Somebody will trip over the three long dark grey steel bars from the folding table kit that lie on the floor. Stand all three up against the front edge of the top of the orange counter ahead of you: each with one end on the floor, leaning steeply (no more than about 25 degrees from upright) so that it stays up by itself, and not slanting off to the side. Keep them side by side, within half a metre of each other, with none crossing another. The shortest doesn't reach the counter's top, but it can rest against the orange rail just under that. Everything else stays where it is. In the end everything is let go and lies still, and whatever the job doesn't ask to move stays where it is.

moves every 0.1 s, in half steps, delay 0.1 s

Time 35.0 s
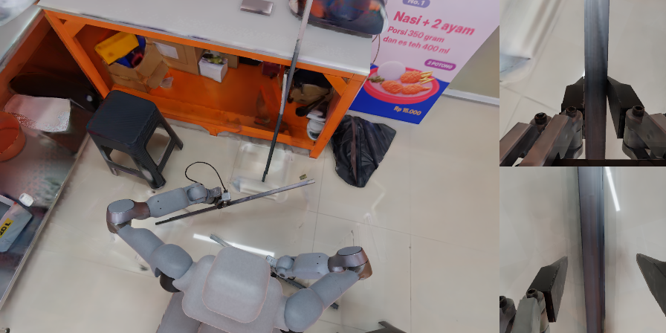C566 R549934284493600503545500589060e616791279 L486888371554583512524499403018e377786317

L501392558510476475490
L503392559512478474490
L500396562512476474490
L501396564512478476490
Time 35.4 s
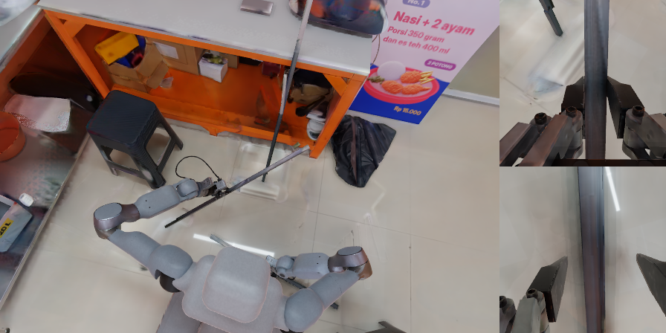C566 R549934284493600503545500589060e616791279 L487866384565571528541499409018e371779311

L501400568514480475490
L503400574516480475490
L504406582517478476490
L505410586517478476490
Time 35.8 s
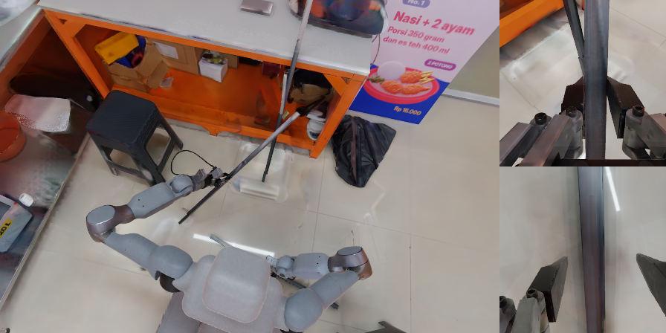C566 R549934284493600503545500589060e616791279 L487847398570555545554499416018e369776309

L511418594519478478490
L514428604519474478490
L518448592516476481490
L516462575514480486490
